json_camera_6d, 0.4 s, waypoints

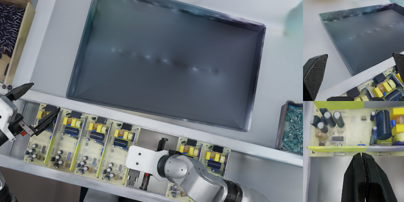R -40 142 772, -65 -1 76, 25 -95 20, 0. L -240 -6 701, 64 -62 46, 75 64 -18, 82. Camera 851, 0 -18 -98
{"right": {"position": [-0.040, 0.142, 0.772], "rotation": [-0.717, -0.315, -0.622, 0.247, -0.949, 0.196], "gripper": 0.000}, "left": {"position": [-0.240, -0.006, 0.701], "rotation": [0.183, -0.460, -0.869, 0.747, 0.639, -0.181], "gripper": 0.082}}

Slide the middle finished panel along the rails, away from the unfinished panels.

{"right": {"position": [-0.062, 0.141, 0.774], "rotation": [-0.720, -0.309, -0.622, 0.239, -0.951, 0.197], "gripper": 0.000}, "left": {"position": [-0.206, 0.005, 0.703], "rotation": [0.333, -0.443, -0.832, 0.561, 0.802, -0.203], "gripper": 0.082}}
